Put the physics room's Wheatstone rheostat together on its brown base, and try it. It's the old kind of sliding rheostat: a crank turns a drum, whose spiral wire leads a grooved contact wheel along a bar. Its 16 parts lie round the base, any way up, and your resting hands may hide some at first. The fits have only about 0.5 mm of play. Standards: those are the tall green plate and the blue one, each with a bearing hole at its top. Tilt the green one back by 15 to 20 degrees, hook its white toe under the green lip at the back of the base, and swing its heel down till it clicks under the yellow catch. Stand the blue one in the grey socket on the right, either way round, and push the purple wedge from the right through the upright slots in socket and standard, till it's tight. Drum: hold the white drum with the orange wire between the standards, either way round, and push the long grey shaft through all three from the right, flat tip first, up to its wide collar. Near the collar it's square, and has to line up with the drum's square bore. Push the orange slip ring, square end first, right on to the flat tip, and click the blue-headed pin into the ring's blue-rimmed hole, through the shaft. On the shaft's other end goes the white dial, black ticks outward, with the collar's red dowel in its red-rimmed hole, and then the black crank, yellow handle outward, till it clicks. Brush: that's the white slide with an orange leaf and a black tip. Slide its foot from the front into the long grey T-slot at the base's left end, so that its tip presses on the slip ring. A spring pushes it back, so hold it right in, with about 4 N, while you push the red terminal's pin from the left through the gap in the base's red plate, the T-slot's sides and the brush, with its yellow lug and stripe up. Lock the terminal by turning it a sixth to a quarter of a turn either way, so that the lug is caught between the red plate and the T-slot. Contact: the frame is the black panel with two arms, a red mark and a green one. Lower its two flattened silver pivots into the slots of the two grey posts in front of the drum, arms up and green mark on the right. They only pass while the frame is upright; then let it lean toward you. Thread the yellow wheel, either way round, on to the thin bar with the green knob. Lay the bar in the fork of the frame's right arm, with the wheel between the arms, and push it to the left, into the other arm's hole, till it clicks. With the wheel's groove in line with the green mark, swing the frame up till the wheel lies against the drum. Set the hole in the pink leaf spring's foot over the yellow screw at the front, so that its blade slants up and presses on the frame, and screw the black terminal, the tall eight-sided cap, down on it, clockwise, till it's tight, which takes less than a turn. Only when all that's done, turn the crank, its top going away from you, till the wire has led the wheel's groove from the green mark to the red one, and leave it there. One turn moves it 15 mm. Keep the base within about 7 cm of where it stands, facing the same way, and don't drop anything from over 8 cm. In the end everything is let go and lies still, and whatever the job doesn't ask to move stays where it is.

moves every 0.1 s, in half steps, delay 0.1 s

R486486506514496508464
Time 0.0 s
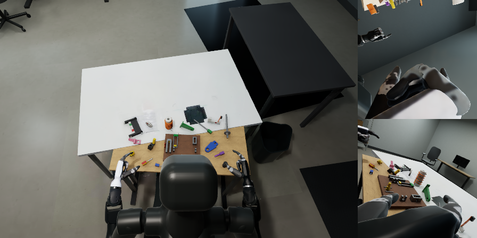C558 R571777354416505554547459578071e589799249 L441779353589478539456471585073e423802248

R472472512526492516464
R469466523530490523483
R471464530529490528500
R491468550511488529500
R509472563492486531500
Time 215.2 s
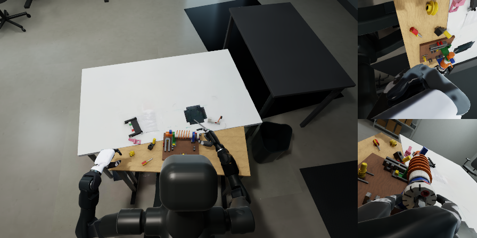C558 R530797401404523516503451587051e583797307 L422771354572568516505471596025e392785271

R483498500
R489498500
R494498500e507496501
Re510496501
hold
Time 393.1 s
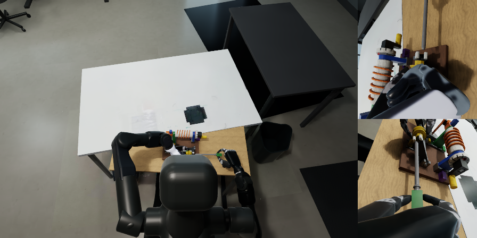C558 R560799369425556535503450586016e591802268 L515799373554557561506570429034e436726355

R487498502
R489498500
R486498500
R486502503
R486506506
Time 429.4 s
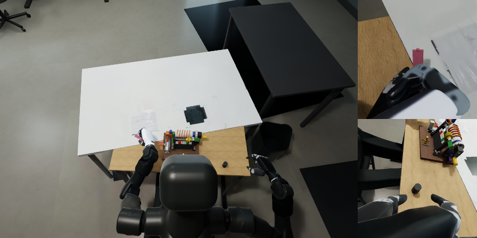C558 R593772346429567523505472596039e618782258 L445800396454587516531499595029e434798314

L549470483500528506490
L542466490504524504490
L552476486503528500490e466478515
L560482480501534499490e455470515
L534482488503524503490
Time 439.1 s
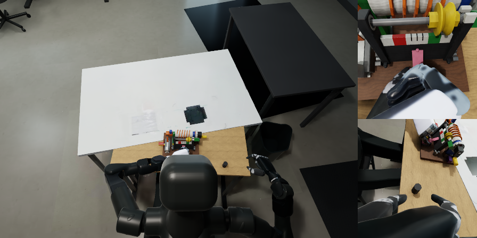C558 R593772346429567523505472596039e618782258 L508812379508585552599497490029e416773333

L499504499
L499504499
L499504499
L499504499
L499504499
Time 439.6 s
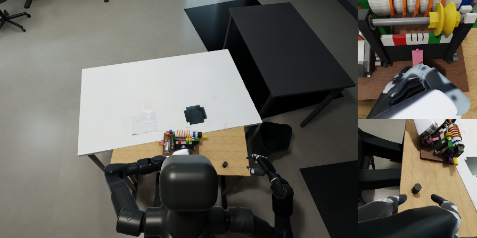C558 R593772346429567523505472596039e618782259 L508812379508585551599497490029e416773333

L499504499
L499504499
L499504499
hold
L499504499
R523504519504510490500 L497500500
R548508537509518481500 L499496501
R539506532510514487500 L499496501
R536506532511514486500 L500496500501500501526
R548506540512518478500 L500498500501500501526
R535504530508512486500e481524526 L501496499501502501517
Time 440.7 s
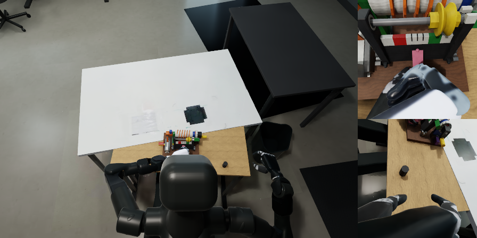C558 R604773353444574538514463592039e618783260 L508812379508586551599496490035e416772332

R533502529511512483500e475530529 L494476494500498497506
R542498537518516476500 L487458488497492494500
R548496540519516471500 L470450488493482487500
R545498534518514470500 L455452493488474480500
R535498530516510471500e478522520 L440458484487474476500
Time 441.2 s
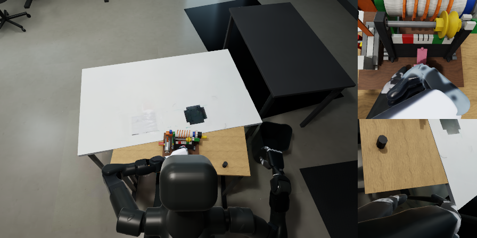C558 R616773361468578553516449584039e614787264 L505806377508588547600491498043e413772331

R526496525514506474500e478520518 L434462473488476478500
R516496521511504483500 L441474475490482485500
R515494519511504480500 L443474473488482483500
R515492519514502474500 L438468472488480480500
R509494517511500477500 L443468473490482482500e455508437
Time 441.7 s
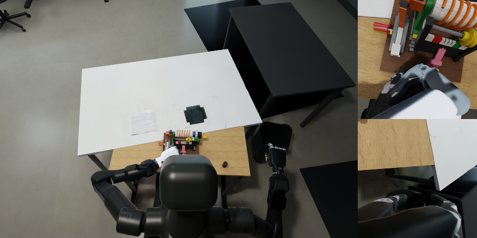C558 R623771366489576563508437577039e611790266 L493797372517590540595475517043e402772321

R506496517509500476500 L437474473487482482500e456510430
R505494518511500471500 L433476472482480478500
R500496514508498480500 L447484477488484483500
R495498514508496477500 L443482484487482485500
R493494516512494467500 L436478483481480479500e467502433
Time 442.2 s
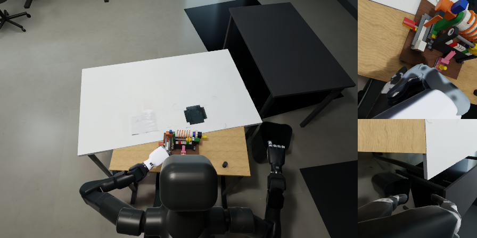C558 R625769369506571570494430571040e610791266 L480791367525591532587464534043e392771308

R482498516512490464500e512490487 L427472483481476476500e467504422
R478502515510490466500e519484485 L423480479478474476500
R473506511509488464500 L426484476475476477500
R473508508508486463500 L423478482478476476500e470486427
R465514508506482464500e521480487 L422476484480474478500e477492426
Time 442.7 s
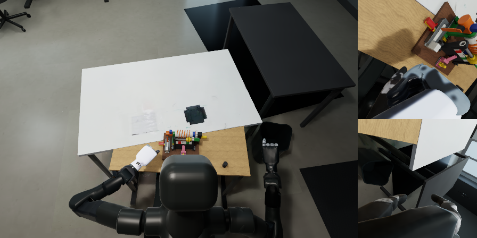C558 R620767373520558579466428561040e612789265 L464785364540589521569455557043e384769294

R461516507505482466500e527476487 L425480481478474479500
R459522502503482465500 L426486476475476479500
R456522500503480465500 L420478482478474479500e481482433
R450530497502478469500 L419478484481474479500e488490431
R448534494502476469500e525474494 L422482481478474476500
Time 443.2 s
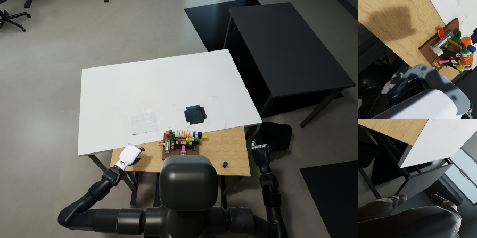C558 R608771374522545587434442547040e615785263 L445776361556581516542455579043e379764278

R467526497498484482500e527474495 L452498484484486488500
R470528494497484480500 L447492489487484490500
R464528491501482476500 L445484489483482483500e500498462
R467526491500484480500 L449488493488484489500e503508467
R474528492497486486500e516482498 L459492491491484489500
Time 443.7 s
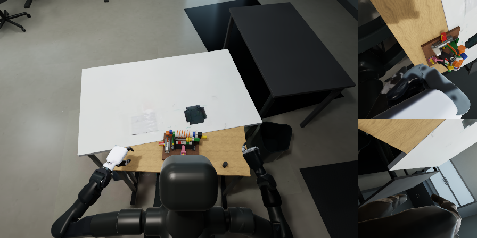C558 R599776372517541590419454536040e619782262 L434774358564575513527462588043e377761269

R474526492497486486500e517482500 L467496485487488488500
R477524492498488484500 L464492488488488489500
R481518493500490489500 L469494492491488492500e504506482
R489512495500494494500 L479498493494492497500e507512490
R491512495500496494500 L486496495496492496500
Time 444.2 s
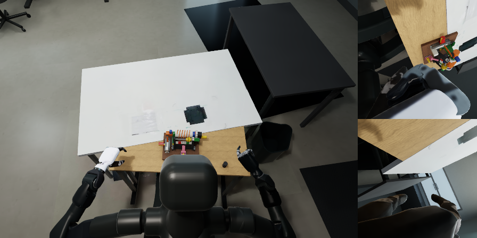C558 R593781370512540591412463528040e621780262 L426772356570571513516467593043e377761264

R491512495498496493500 L487498493497492494500
R490514496497494494500e510488501 L486496492497492494500
R490512496498494493500e511488503 L486496492494492494500
R490510496500494494500 L486496492496492496500
R493508496500496494500 L490498493497494497500e507512493
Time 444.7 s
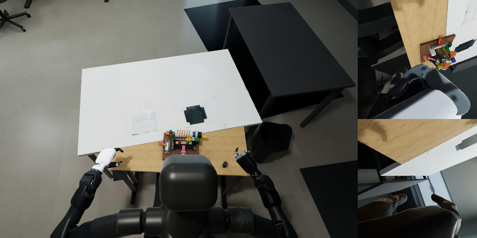C558 R591784369510540591409467525040e622779262 L423771355572568515508470595043e378762262

R496506499 L496500496e507514496
hold
hold
hold
hold
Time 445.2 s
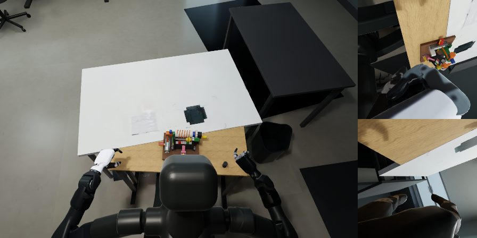C558 R590785369510540591408469524040e622779262 L422772354573567515506472596043e379763261

hold
hold
hold
R483518489498490493500
R464538480497480483500
R457552473494474480500
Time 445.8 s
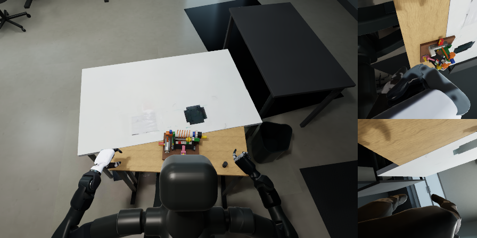C558 R588787368507540591406473520040e622778262 L422771354572567516506472596044e379763261

R460556470492474479500
R474542478494482486500
R474540475494482486500
R471546470492478482500
R475540474493482487500
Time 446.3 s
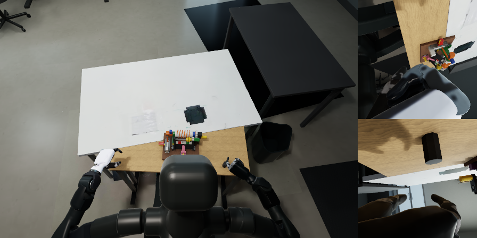C558 R579798361497543590401488502040e623777262 L422771354572567516506471596044e379763261

R481536479494484489500
R483534481494484489500e512488511
R483534481494484489500e513486512
R491520489497490492500
R494514503498494496500
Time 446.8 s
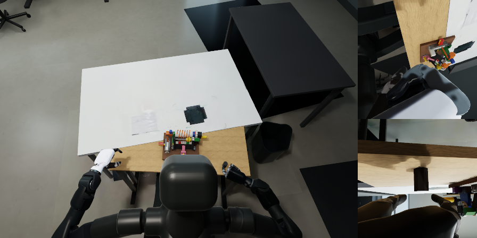C558 R574807355489549586401498489040e625775264 L422771354572567516506471596044e379763261

R495514511
R493514516500496497500
R492512514
R493506510
R495506509
